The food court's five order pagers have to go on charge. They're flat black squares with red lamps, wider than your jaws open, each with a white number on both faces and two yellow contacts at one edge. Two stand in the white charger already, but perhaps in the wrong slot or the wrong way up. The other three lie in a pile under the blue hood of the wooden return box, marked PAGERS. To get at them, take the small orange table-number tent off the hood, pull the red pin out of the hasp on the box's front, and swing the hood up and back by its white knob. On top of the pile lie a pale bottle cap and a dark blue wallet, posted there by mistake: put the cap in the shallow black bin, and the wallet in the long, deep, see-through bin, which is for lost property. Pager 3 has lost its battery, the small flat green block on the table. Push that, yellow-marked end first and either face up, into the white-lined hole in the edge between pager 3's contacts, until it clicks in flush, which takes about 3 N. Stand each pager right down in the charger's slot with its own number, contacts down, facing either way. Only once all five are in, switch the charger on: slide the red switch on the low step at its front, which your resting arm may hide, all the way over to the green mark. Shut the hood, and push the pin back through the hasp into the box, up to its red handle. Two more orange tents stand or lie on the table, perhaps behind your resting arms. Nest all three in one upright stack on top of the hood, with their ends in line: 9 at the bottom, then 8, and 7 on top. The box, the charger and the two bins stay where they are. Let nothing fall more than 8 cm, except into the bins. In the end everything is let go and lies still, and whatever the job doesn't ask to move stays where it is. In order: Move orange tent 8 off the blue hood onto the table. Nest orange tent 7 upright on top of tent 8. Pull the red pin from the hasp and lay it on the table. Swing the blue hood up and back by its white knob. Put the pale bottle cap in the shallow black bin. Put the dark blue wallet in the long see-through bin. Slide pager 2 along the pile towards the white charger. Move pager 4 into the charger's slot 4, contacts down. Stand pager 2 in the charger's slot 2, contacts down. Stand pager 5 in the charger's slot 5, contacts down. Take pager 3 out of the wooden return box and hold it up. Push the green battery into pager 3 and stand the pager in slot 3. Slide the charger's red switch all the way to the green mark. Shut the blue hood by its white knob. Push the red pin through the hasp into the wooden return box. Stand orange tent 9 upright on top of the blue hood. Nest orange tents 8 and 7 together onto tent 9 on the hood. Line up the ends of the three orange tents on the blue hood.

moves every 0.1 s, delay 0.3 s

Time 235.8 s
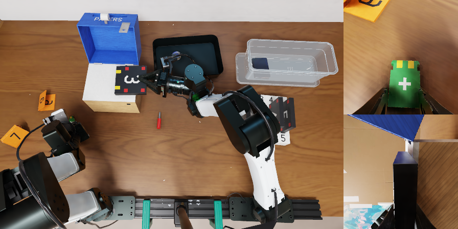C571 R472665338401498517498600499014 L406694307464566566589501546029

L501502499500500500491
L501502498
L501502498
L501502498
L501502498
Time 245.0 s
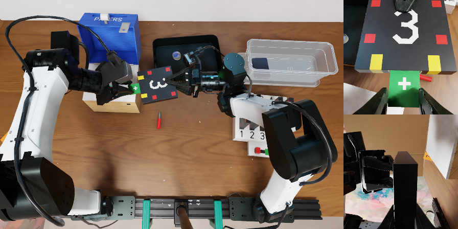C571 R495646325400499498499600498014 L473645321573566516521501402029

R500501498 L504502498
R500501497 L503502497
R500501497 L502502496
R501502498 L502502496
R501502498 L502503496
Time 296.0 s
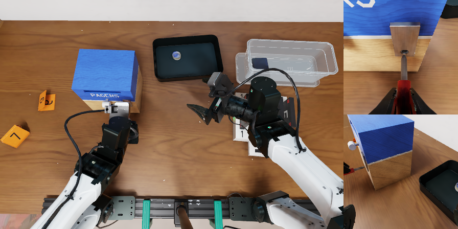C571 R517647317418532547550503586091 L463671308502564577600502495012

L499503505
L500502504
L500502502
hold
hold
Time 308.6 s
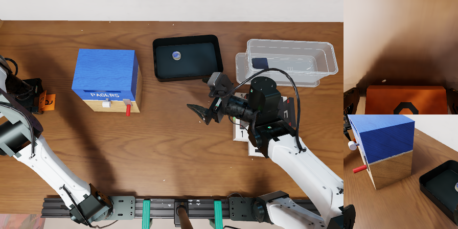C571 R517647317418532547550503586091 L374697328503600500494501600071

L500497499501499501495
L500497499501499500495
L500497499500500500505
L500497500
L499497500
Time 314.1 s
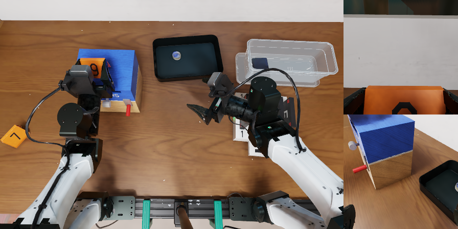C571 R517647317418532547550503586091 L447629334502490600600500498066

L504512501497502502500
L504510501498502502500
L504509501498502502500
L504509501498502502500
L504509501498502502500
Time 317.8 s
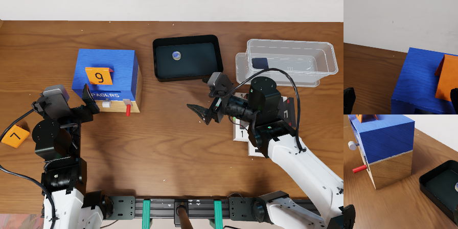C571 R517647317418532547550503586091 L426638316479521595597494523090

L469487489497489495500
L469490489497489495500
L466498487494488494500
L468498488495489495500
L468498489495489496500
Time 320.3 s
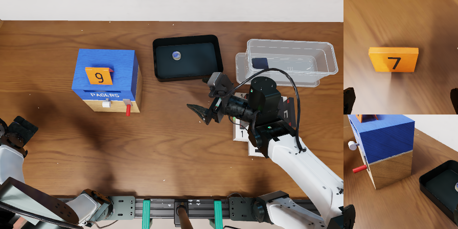C571 R517647317418532547550503586091 L371675291449578536557499582090

L483496500500497503500
L483495500501497503500
L483494501501497504500
L485492501501497503500
L488491499500497503500
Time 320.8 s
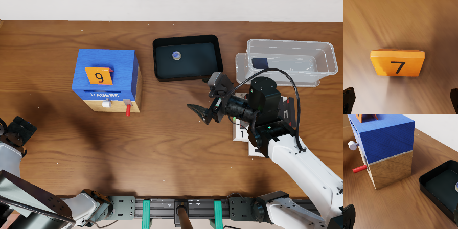C571 R517647317418532547550503586091 L368677292448578535556500583090

L488489499501497503500
L488489499501497503500
L489489499501497503500
L488489499501497503500
L490492498500497503500
L494496498
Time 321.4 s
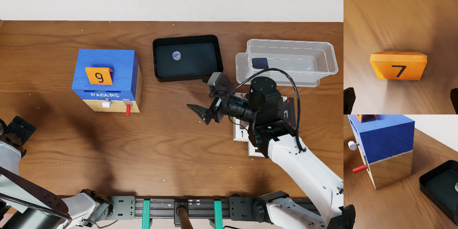C571 R517647317418532547550503586091 L367677292448577536556500583090

L498499498
hold
hold
hold
hold
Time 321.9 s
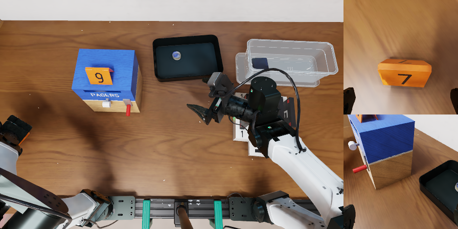C571 R517647317418532547550503586091 L365675292445576534554502584090

L497505503501503499500
L494510505501505499500
L491516509501506499500
L493517511500506499500
L494515511500505500500
L497509508500504500500
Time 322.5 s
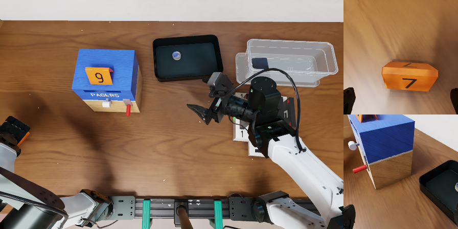C571 R517647317418532547550503586091 L362678292445576534555502584090

L497507508501504500500
L497506508501504500500
L497507508501504500500
L498507507500503499500
L498507506500503499500
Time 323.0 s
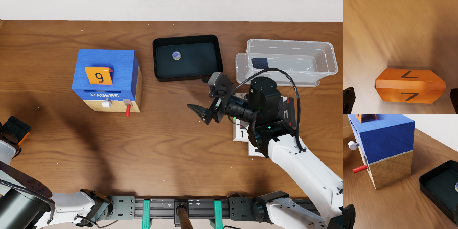C571 R517647317418532547550503586091 L359682295445576535556502583090

L498505506
L498506506
L499504505
L500502504
L502501503
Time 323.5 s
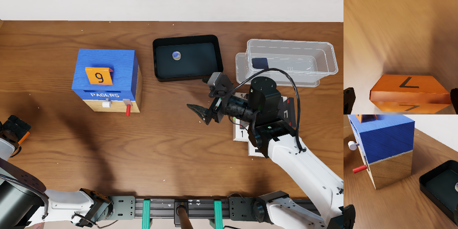C571 R517647317418532547550503586091 L357685296446577535556502583090

L502500504501503500500
L502501504501503500500
L502501504
L502501502501502500491
L502502501500502500491
L503502500500501499482
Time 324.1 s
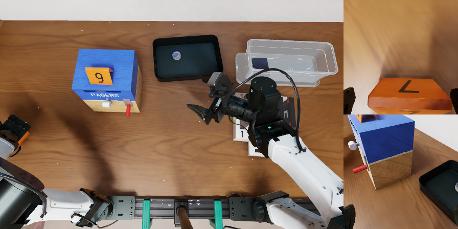C571 R517647317418532547550503586091 L357685297446576536557502582090

L503503499500500499482
L502503499500500499486
L502503498499500499494
L502503498499500499495
L502503499499500499495
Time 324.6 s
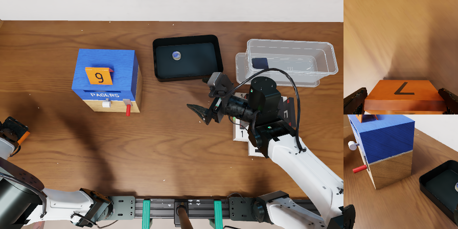C571 R517647317418532547550503586091 L357684297446575538558501581066

L502503498499500499505
L502503499
L502503499
L502502499
L502502499
L502502499
L501502499
L501502499
L501502499
L501502499
L501502499
L501502499
L501502499
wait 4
L501495499
L501488499
L508474502500502500500
L514461506501504502500
L525449514503510504500
L531438523506514507500
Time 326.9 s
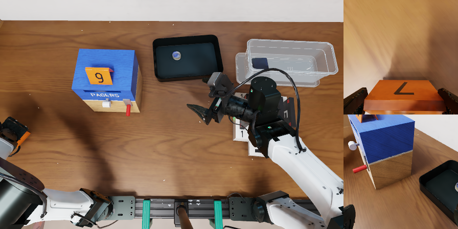C571 R517647317418532547550503586091 L359684296449579535558501581066

L537431527509517509500
L540431528509518509500
L542434526509518508500
L543435526509518507500
L542431528510518507500
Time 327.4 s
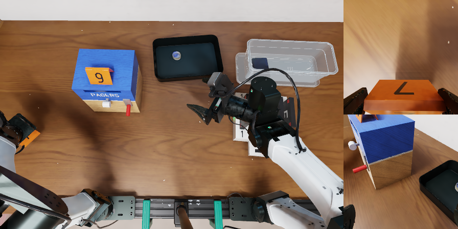C571 R517647317418532547550503586091 L376671298459582539571502571066

L541428529511518508500
L542428528511518507500
L544430526511517506500
L545430526511517506500
L546431525512517505500
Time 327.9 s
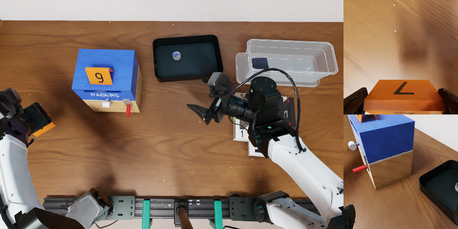C571 R517647317418532547550503586091 L397656304471583547586501551066

L547432523512516505500
L548433521512516504500
L544439519512514503500
L539446518512512503500
L536454516510510502500
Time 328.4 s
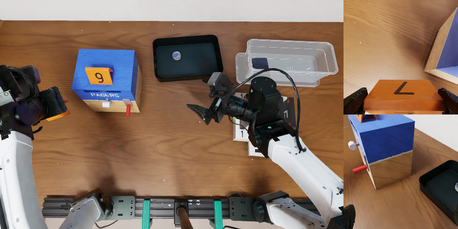C571 R517647317418532547550503586091 L418639311484583554596501527066

L536460515509509501500
L532464515509508500500
L528467513509506500500
L523469511509505500500
L516472509508503500500
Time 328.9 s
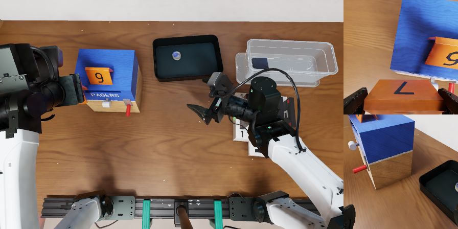C571 R517647317418532547550503586091 L435628316495581559600501507066

L513473508508502500500
L512474508508502500500
L512474507509502500500
L510475507509501499500
L510475506509501499500
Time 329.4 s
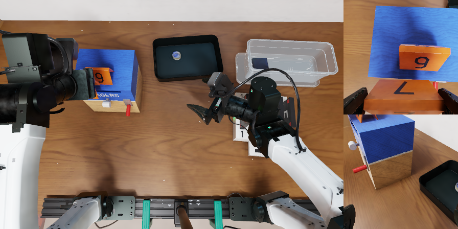C571 R517647317418532547550503586091 L442625319500581559600501499066

L509474506508501499500
L510474506508501499500
L508475507509500499500
L506477506509499499500
L503477505508499499500
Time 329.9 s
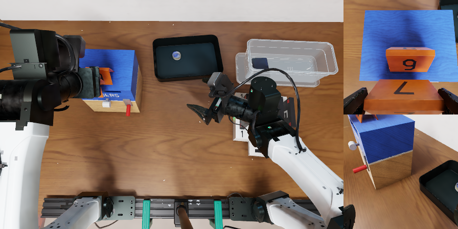C571 R517647317418532547550503586091 L446624319502581559600501495066

L502477505508498499500
L502477505509498499500
L502478504509498499500
L501481503508499500500
L500484501506499500500
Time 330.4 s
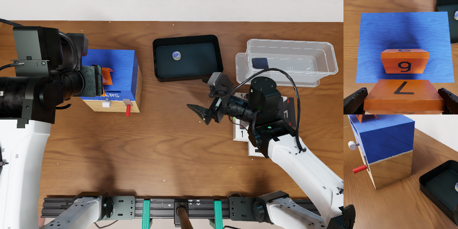C571 R517647317418532547550503586091 L447623320503581559600501494066

L500488500504500500500
L500493500
hold
hold
hold
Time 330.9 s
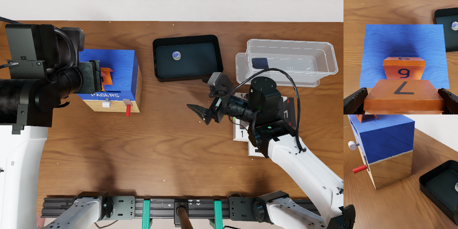C571 R517647317418532547550503586091 L447618321502577564600501496066

L501501504
L501500508
L501501520
L501503531
L501508533
L501509529
L501506518
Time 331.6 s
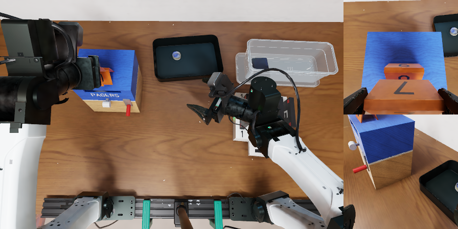C571 R517647317418532547550503586091 L447616326502575566600501496066

L501504509
L500510502
L500516499
L500524497497501500500
L500530493496501500500
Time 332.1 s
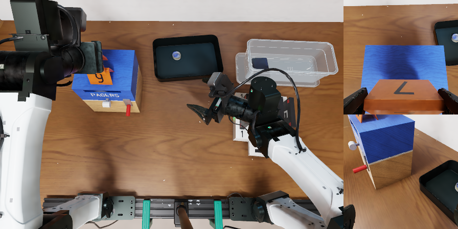C571 R517647317418532547550503586091 L448617333502575566600501496066

L500531494496501500500
L500533494496501500500
L500527495496501500500
L500525495496501500500
L500523495
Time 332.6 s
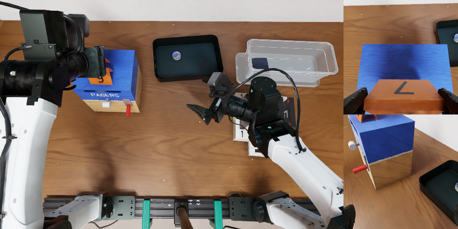C571 R517647317418532547550503586091 L448624333502574567600501495066

L500519496
L500514498497500500500
L500510499
L500510499
L501510499497501500514
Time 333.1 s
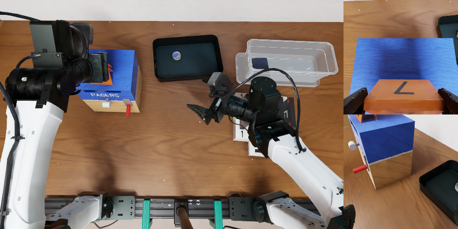C571 R517647317418532547550503586091 L448628333502575566600501495066

L501510500497501500506
L501510500497501500500
L500510500497501500500
L501510500497501500511
L501510500497501500511
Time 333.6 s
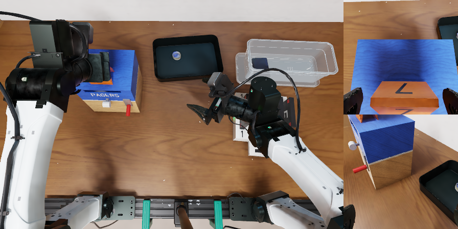C571 R517647317418532547550503586091 L448628333502574567600501495072

L500510500497500500506
L500510500
L500509500
L500508499
L500509499
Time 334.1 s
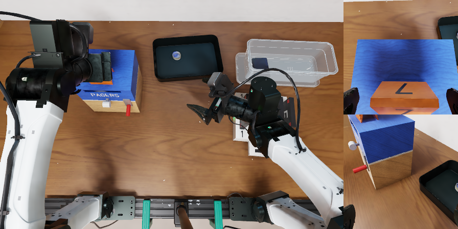C571 R517647317418532547550503586091 L448629333502575566600501495083

L500509499
L500507499
L500506499
L500506499
L500506499
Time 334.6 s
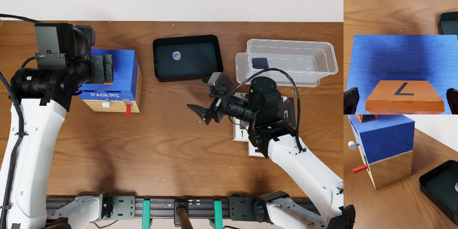C571 R517647317418532547550503586091 L448632333502576565600501495083

L500503498
hold
L500497499
L500497499
L500497499
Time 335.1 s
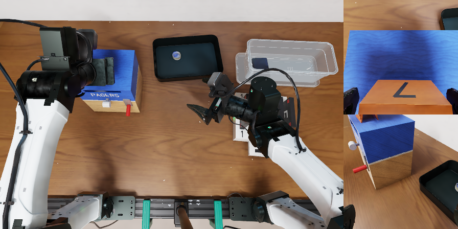C571 R517647317418532547550503586091 L448635333502577564600501495083

L500497499
L500497499501500500491
L500496499501500500491
L500496499501500500484
L500497499501500500488
L500498499501500500495
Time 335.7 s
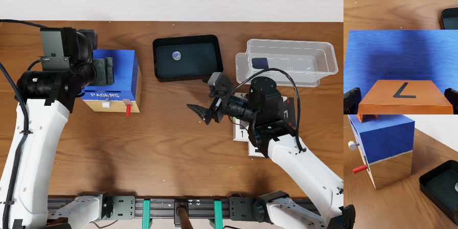C571 R517647317418532547550503586091 L448635333502577564600501495075

hold
hold
hold
hold
hold
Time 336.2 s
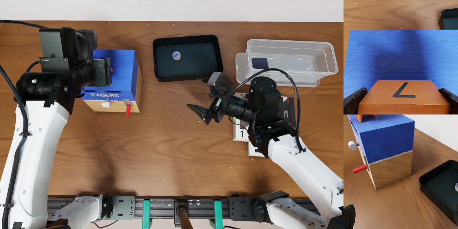C571 R517647317418532547550503586091 L448635333502576565600501495066

hold
hold
L500500500500500500525
L500500500500500500525
L500501500499500500513
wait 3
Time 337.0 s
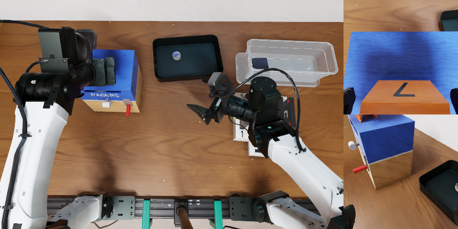C571 R517647317418532547550503586091 L448634333502576565600501495090

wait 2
L500490499501500500500
L500480497502500500500
L500465490504500500500
L500454484505500500500
L499468474510500500500
L499484470516500500500
L499500473512500500500
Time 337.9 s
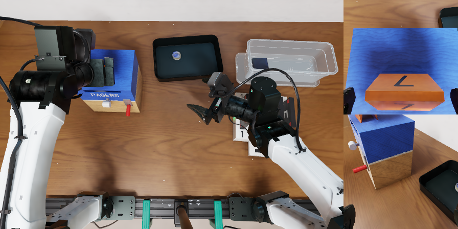C571 R517647317418532547550503586091 L447629329502578563600501495090

L499510474509500499500
L499512480510500499500
L499512479510500499500
L499507482509500500500
L500506488506500500500
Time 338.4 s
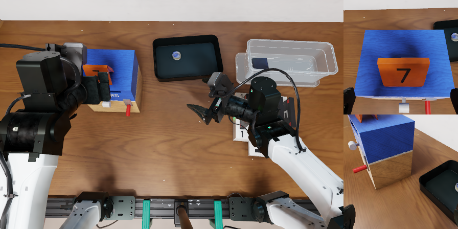C571 R517647317418532547550503586091 L447626317503562578600502495090

L500507491504500500500
L499507493504500500500
L499506492504500500500
L499505492504500499500
L499505492504500500500
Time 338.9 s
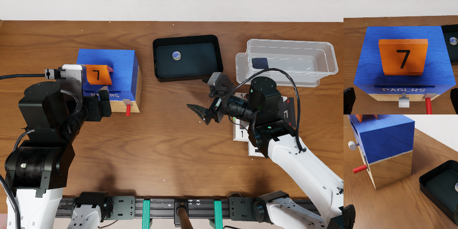C571 R517647317418532547550503586091 L447627312503555583600502495090

L499505492505500500500
L500505495503500500500
L500504498
L499504501
L499504501
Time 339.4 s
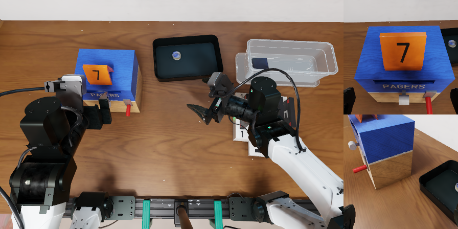C571 R517647317418532547550503586091 L447628309503549587600502495090

L499504501
L499504501
L499503500
hold
hold
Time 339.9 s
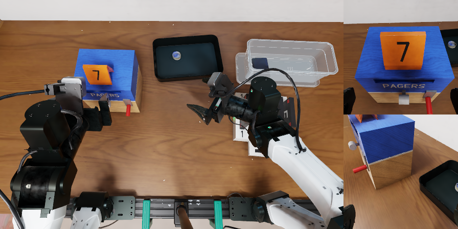C571 R517647317418532547550503586091 L447628309503549587600502495090

hold
hold
hold
hold
hold
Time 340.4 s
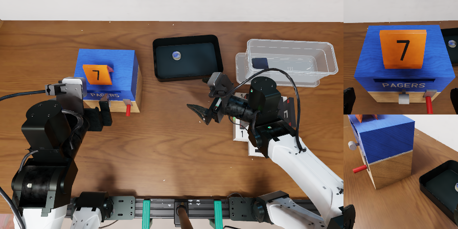C571 R517647317418532547550503586091 L447629309503549587600502495090

hold
hold
hold
hold
hold
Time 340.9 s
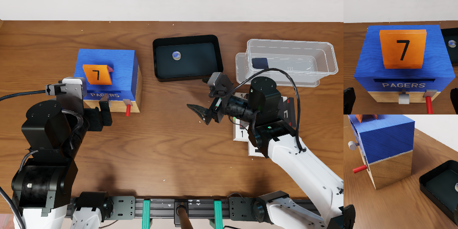C571 R517647317418532547550503586091 L447629309503549587600502495090

hold
hold
hold
hold
hold
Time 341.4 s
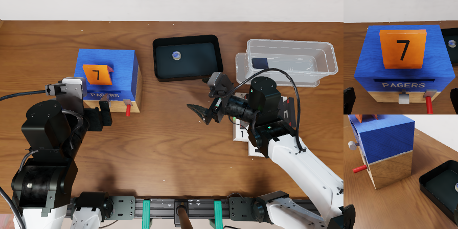C571 R517647317418532547550503586091 L447629309503549587600502495090

done
